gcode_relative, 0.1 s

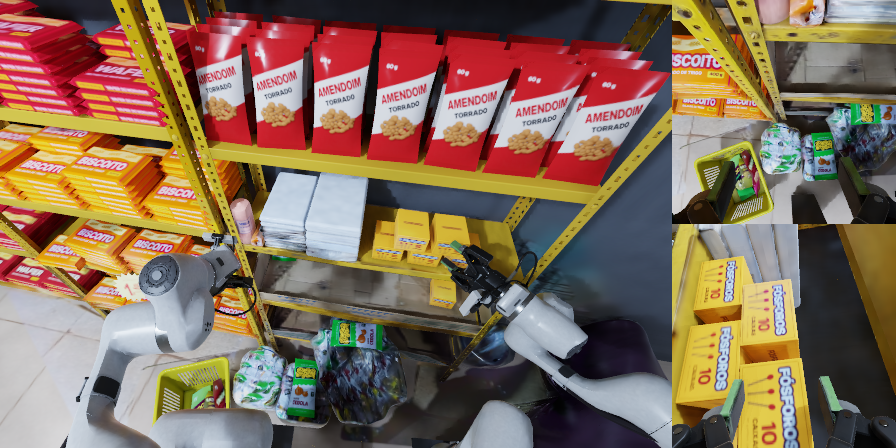R 459 -244 472, 72 69 -3, 9 -5 99, 68. L 351 360 404, 49 0 -87, -1 -100 -1, 90. Camera -62 54 1146, 66 3 -75, 8 -100 3

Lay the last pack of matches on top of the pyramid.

T1 G91 G1 X-3.6 Y-0.1 Z-8.3 A0.8 B1.6 C-0.4 S27.5
